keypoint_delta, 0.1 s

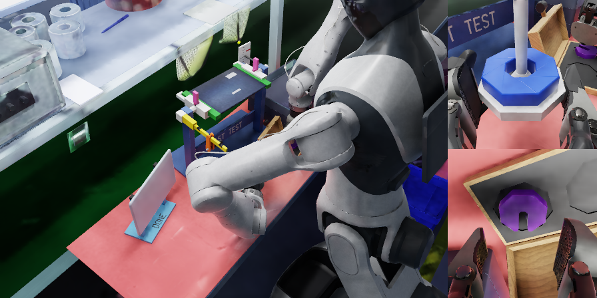R 268 1086 1190, 0 100 -1, -76 -1 -65, 61. L 105 1024 1007, 10 -7 99, 99 0 -10, 68. Camera 1140, 0 69 72, 100 0 0

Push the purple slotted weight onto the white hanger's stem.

R499515500504499503497499497 L500500500484501502515501498
